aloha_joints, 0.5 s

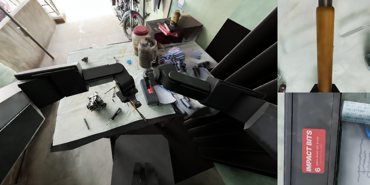R joints -45 25 71 -101 -47 -50 78, 540 -73 124, 26 12 -96, 30 -95 -3, 99. L joints 58 -25 -84 91 37 -74 -65, 447 87 94, -3 1 -100, -61 79 2, 11. Torso joints 13. Base. Camera 220 25 577, 50 0 -87, -1 -100 -1
[1.005, -0.434, -1.469, 1.585, 0.653, -1.299, -1.134, 0.11, -0.778, 0.429, 1.239, -1.765, -0.829, -0.878, 1.358, 0.99, 0.013, 0.000, 0.000, 0.000]

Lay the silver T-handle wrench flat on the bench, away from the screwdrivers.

[1.083, -0.501, -1.418, 1.585, 0.490, -1.451, -0.903, 0.00, -0.843, 0.367, 1.360, -1.722, -0.879, -1.033, 1.338, 1.00, 0.013, 0.000, 0.000, 0.001]
